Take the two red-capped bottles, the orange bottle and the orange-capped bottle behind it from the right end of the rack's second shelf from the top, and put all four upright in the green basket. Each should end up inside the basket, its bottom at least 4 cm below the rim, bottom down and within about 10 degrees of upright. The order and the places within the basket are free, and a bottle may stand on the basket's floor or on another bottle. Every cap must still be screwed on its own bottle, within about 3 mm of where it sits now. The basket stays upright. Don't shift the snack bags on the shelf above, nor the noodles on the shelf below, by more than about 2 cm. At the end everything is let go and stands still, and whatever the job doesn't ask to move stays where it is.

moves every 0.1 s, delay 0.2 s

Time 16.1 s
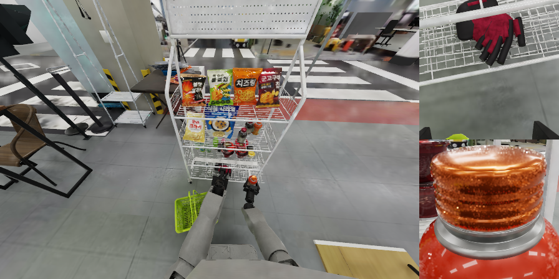C547 R584726351534493594594499466064e567654222 L523713347516574566596503473061e473654212 E500547

R490514505 L515508498
R493502507503499500490e500507508 L505507500e493509506
R490509503504499500490 L513508497499501500500e493514507
R486521500504500500490 L522510496499503500500
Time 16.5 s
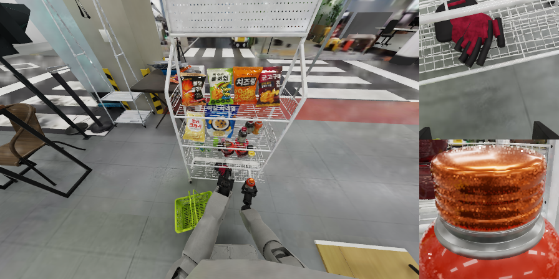C546 R581732351534493594594500466064e565653229 L531712346518574565596502471061e475654215 E500547

R492518500504500500490e499518502 L513511498e498519505
R490520498501500500490 L518512497499501499500
R491514500504500500490e503522498 L513509498e498521505
R495505503504500501490 L504506500
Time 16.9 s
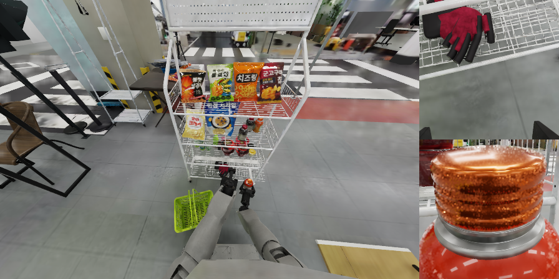C547 R577737349533492594594499467064e564657229 L538713344521575563595500468061e473658216 E500547

R485509504505498500490 L512508498
R490507503504500500490e498519499 L510507498e496519505
R495504503504500500490e499514499 L507507497e488515508
R487511501504499500490 L514507497500502499500
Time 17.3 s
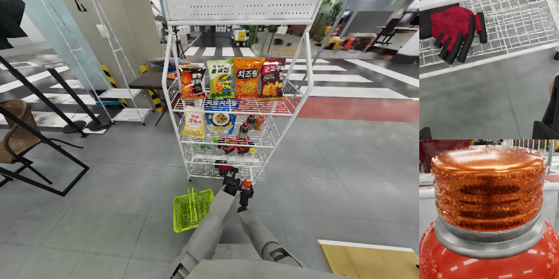C548 R572731345534491593594500465064e563652225 L539705339519576563595501469061e472653214 E500547

R478517498504500500490 L514511498
R483513500504500500490 L513511497
R489506503503499501490e499517498 L508507498e494517507
R492504502503499501490 L512507495e493513508
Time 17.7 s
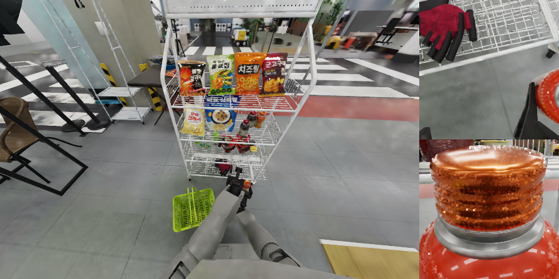C547 R569733345534490594594499466064e564654225 L547703340521575562594500467061e472655217 E500547

R490504502 L514509494500502501500
R492502502e497504504 L505507500e497505507
R492501503 L508506498
R493499504504501500490 L511505497
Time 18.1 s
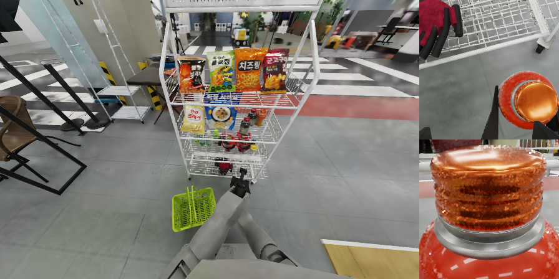C547 R568734346533490594594499467064e565657226 L553704339522576561594500466061e474657221 E500547

R492500504503500500490 L510507496
R493500503 L507505497e495507507
R494498503e498503501 L507503496e492503509
R496496503 L505503499
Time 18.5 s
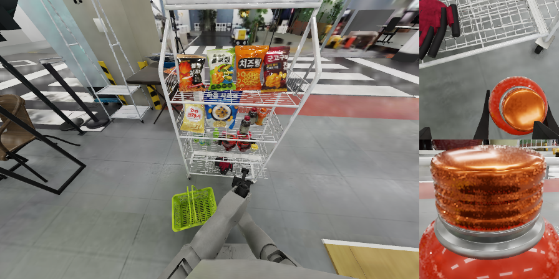C547 R565731346534488593594499465064e562655226 L554701337522576561594500466061e471655222 E500547

R496496504 L499504503
R496496504 L502505500
R496496504 L505505497e495502507
R497496504 L504504498e493502509
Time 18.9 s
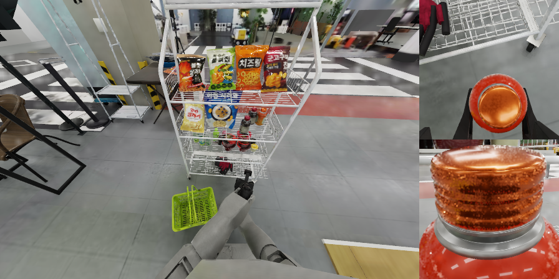C547 R565731345534488593594499466064e561655225 L556702335523576561594500465061e470655223 E500547

R498498503 L504501501
R499499502 L497501504
L496502503
L498502501
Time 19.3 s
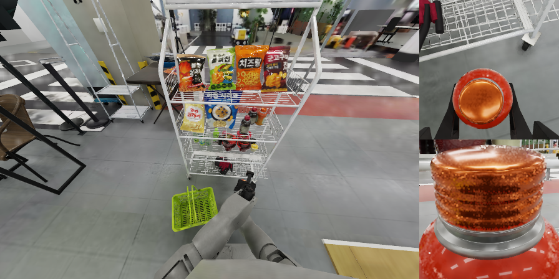C547 R564730347534487593594500466064e561655226 L559702334523576561594500465061e469655225 E500547

L498502501
L499502501
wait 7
L502509504499500500500
L504516509
L506523514497500501500
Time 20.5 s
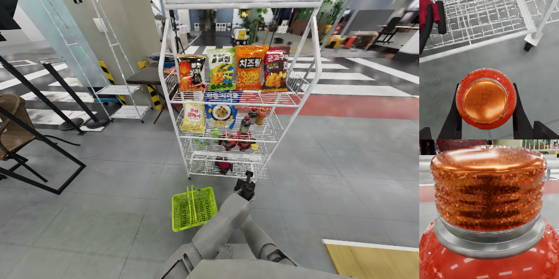C547 R564730347534487593594500466064e561655226 L558704335522576561594500465061e470654226 E500547

L510524516497500500500
L512517514497500499500e509496524
L510512510e504496521
L505505507500501501460
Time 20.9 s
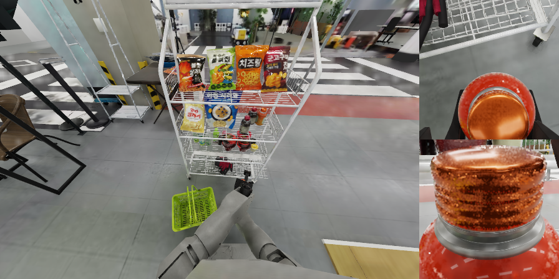C547 R564730347534487593594500466064e561655226 L559714340521579558594499467061e472653232 E500547

L501502503500501501460
L502502499500501500460
R502502499 L501502499500500500463
R502502499 L501502498500500500463
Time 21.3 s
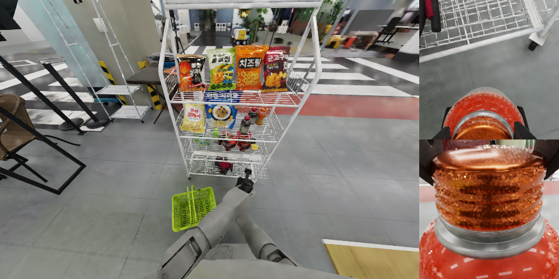C547 R563730347533487594594500467064e561655226 L561714343522579558594499465038e473652236 E500547

R501502499 L501502498500500500463
L501502499
L501502499
R501501500500500500526 L500502499
R501501500501500500526 L499502499
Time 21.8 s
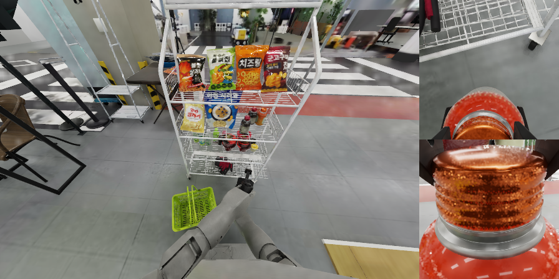C547 R563730347533487593594500467064e561655226 L561714342522579558594499465038e473652236 E500547

R500501500500500500523
R500504500499500500505e496501499 L502498501
R501505499 L503496503
R500503499 L503496503
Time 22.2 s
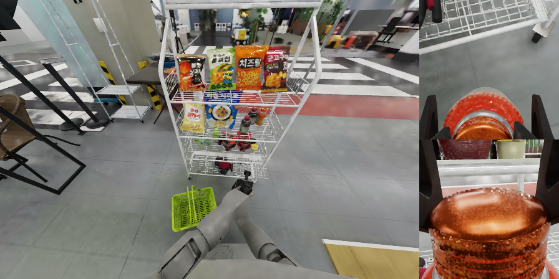C547 R563729347534486593594501466089e561655226 L560717341521580557594500466038e473652235 E500547

R498502500 L502498502
R496506486 L502498502
R491509472 L502499501
R491508477
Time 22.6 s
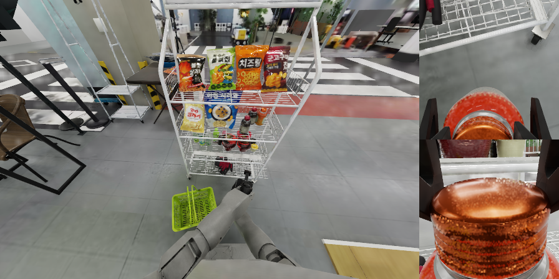C547 R562729347535486593594502465089e561655224 L560716341521579557594500466038e473652235 E500547

R496509470 L496499502
R503501467 L491498504e486501508
R503498466 L487499505e483501509
R511491476e502502459 L480497510
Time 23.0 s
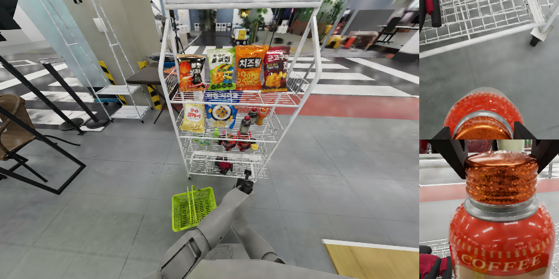C547 R558729336534486593594502466089e562656216 L561714341522579557594498466038e471652236 E500547

R520482487e504500459 L476499509
R524474492499501500500 L477498507
R513482495 L483500504
R515480497 L483500504
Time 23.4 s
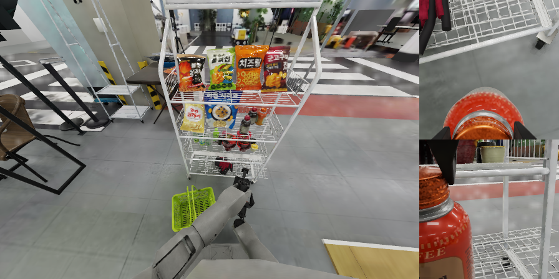C547 R565723329535487593594501465089e565656202 L553712344521579558594500466038e466652238 E500547

R519477498499499500500e509498475 L483498504
R523470499499499500500e512497472 L478497505
R518483494 L481500504e483500505
R511482497 L479503502499498501490e482500503
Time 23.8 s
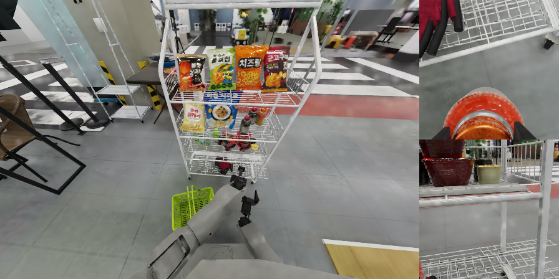C547 R573711331534487593594502466089e570655194 L549709346522579558594499465038e461652238 E500547

R512475502498500501500 L476501503
R513466505 L475499502500497501490
R512476502 L482500501
R511477504498499500500 L481504497499497500490
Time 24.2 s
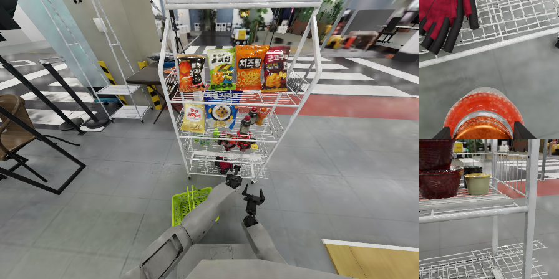C547 R576702331534490593594502466089e575653187 L540709348520579558595500468038e455652238 E500547

R508473507497499501500 L479505493499497500490
R508465507498499500500 L474505493499496500490
R505477505 L480507494499497501490
R504477507499500500500e500500496 L479508493499495501490
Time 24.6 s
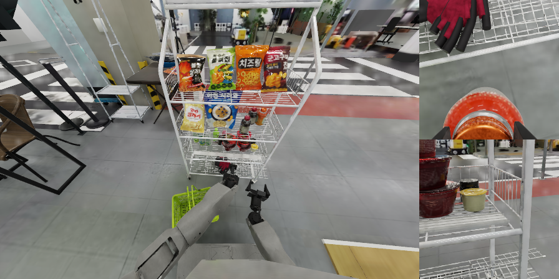C547 R580691333534494594594501466089e579652184 L535707347519579559596499471038e452653236 E500547

R503474510498500501500 L478507492499494501490e489503489
R502465512498500502500 L479506488499494500490e489503485
R500475508 L484507491499496500490
R497477510 L483508490500495500490
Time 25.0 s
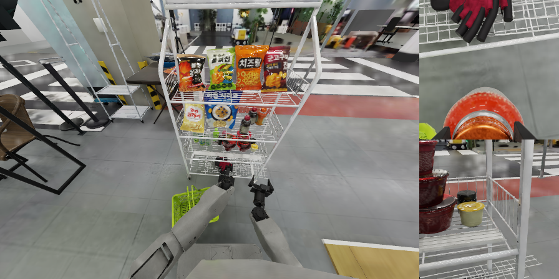C547 R582680337534497594594501466089e580652183 L527708345514580559598499478038e449653231 E500547

R495476513498500500500 L481511486499494500490
R493469517498500501500 L479509485499492500490
R495473514 L485508488499495500490
R492477514500500501500 L485509488499495500490
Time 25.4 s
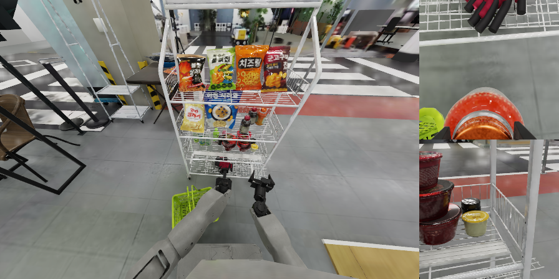C547 R580670341534500594594500466089e580652184 L521710341509580560599499486038e447654226 E500547

R488478516 L482509487499494500490e507505475
R484474519498500501500 L479509485499492501490e510505470
R488478515 L488510485499495500490
R489477516 L494512481498496499490
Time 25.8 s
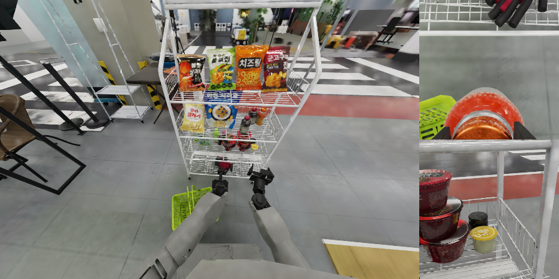C547 R575662347533502594594500467089e578654189 L511710339501579561600501497038e447655219 E500547

R486478518499500500500 L489509484499494499490e509503476
R483476520 L482507486499493500490e513503472
R486480515 L487508487499495500490
R488478516501500501500e483504518 L491510483498495500490
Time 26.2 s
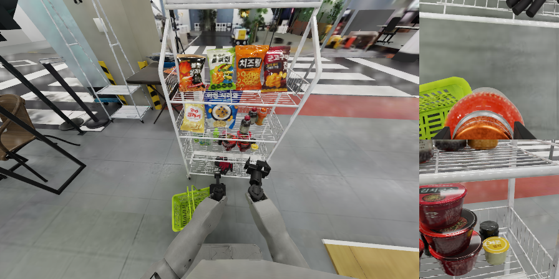C547 R570653354533504594595500467089e575655196 L507713334498580560600500504038e450656211 E500547

R485479518499501501500e481504521 L487509484499494500490
R481476520499501502500 L485509483499493500490e515500473
R485479516 L486508488499495500490e518500476
R489478516500500500500 L490511487498496500490
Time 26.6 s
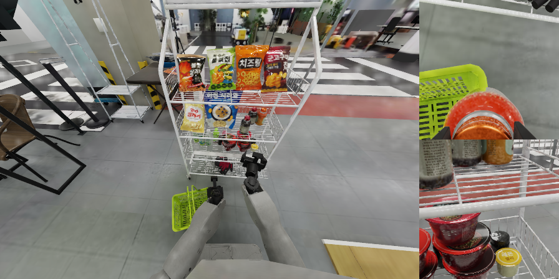C547 R563645360533506594594501467089e569656204 L503715329494580559599500511038e453656204 E500547

R487477518 L494516485497497499490
R483474520499500501500 L488517487498495499490e514500484
R486479516 L488514490498496500490e517499485
R489483518 L493515492498497500490
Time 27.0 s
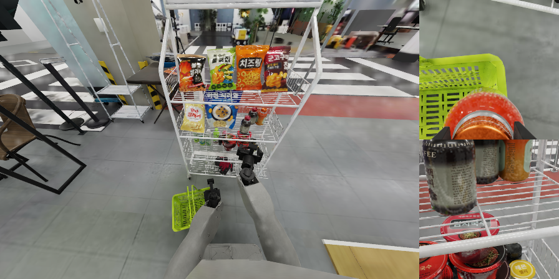C547 R558636367532507594595500467089e565656212 L498718326491581557599499517038e458655198 E500547

R491486521499501500500e496499527 L499517492497500499490
R491489521e497498527 L498515495
R493486519 L495513497498499500490e508501497
R496489514 L495511498e510501497
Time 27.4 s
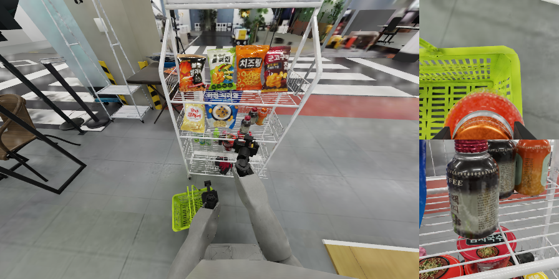C547 R552631374532509594595501468089e561655221 L495723323489583555598500520038e462655195 E500547

R499496512 L497510496
R499500510 L499509496
R501502509 L500510495
R501502509 L499508497498500500490
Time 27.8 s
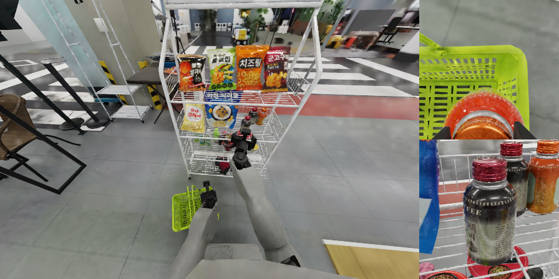C547 R551626379532507594595501468089e561654228 L493725324488583554598500522038e464655195 E500547

R501501509 L499507497
R501499508e504500510 L499507498
R501500508e505500509 L499507499
R502500505 L499506499
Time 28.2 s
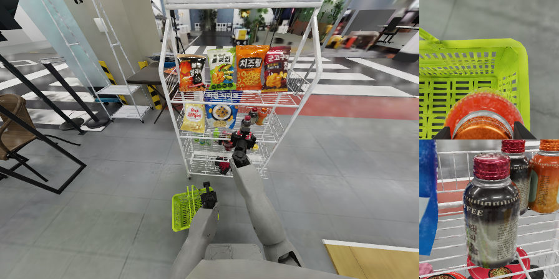C547 R551627382532508594594501467089e560654231 L494727323488584553598500521038e464655196 E500547

R502501502 L499504499
R502502500 L499503499
R502502500 L499503499
R502502500 L499503499
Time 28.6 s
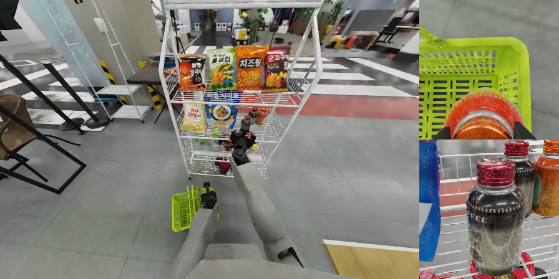C547 R551626383532508594595501467089e561653233 L494728323489584553598500521038e464655197 E500547

R501502500 L499503499
R501502500 L499502499
R501502500
hold
R503506507 L499515502498501499490
R506510513 L497528505496501499490
R508513518 L495536508496500500490
R509510519 L494537509496499500490
R508510519 L495535510496500500490
R508510520 L494534510496500500490
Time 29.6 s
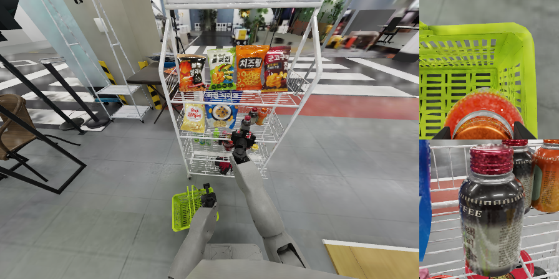C547 R554631389533509594594501466089e562653236 L493741324490587548598500520038e464656202 E500547

R508510521 L496534510497500499490
R508508521 L496535509497500499490
R506504520e509496518 L494535507
R506502519e510496518 L493535506498499500490
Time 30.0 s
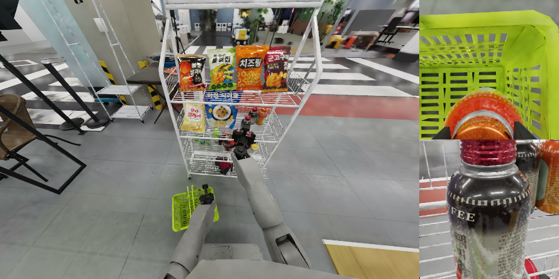C547 R558636397533509594594501467089e563651242 L490755327491590543598500520038e465656212 E500547

R508499518 L493535506498499500490
R506499519 L495535505
R506500520 L496534506499500500490
R505499518 L497528505
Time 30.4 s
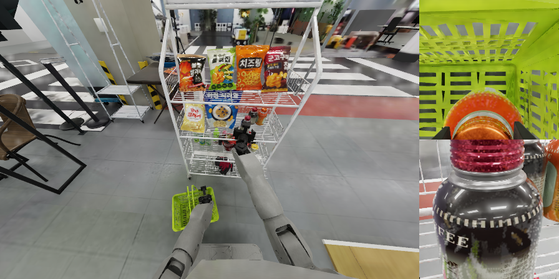C547 R560636404533509594594501466089e565649248 L487769328491591541598500522038e466655222 E500547

R505498516 L500522503
R502499509500499501460 L503510503500501500519
R500500503500499501460 L504504501499501500519e499500506
R499500501500500500460 L501504497499500500517
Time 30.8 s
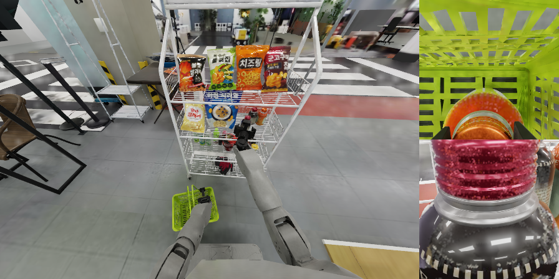C547 R562636410533509594594501467075e566647253 L486777330491591542598500522039e468654231 E500547

R499500500500500500460 L498504496
R499500500500500500460 L496504495
R499501500500500500460 L496505495
L498505496
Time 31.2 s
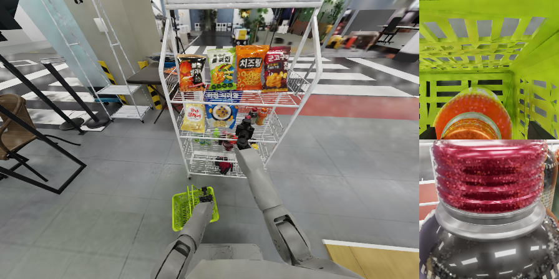C547 R562636410533509594594502467065e566647254 L488777331492590542598499521055e469653232 E500547

L499503498
L500502498
R499490491 L501490499
R499478483 L502479500
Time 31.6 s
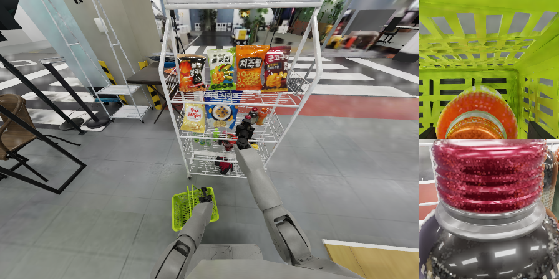C547 R562636410533509594594502467065e566647253 L488777330492591541598499521055e468654230 E500547

R498478472 L505474498501501499500
R498487466 L505476493501500500500
R499492463 L505477492501500500500
R500497474 L505486494
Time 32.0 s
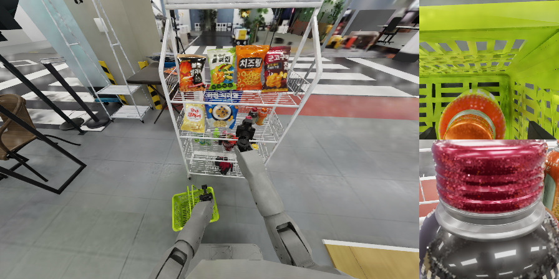C547 R561631400532511594595502467065e566650247 L489767331491590543598500520055e466655224 E500547

R498497474 L506484496502500500500
R498494469 L505479495
R499493462 L508472496503500500500
R499498473 L506483495
